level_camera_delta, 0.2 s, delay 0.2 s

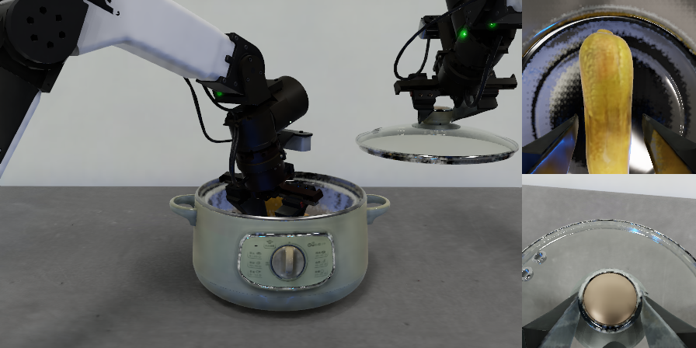R 266 105 776, -2 66 75, 100 -1 4, 46. L 26 260 694, 23 95 23, 72 -1 -69, 51. Camera 334, 0 24 97, 100 0 0

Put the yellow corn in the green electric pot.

R459501495499489500455 L481453481506500493501
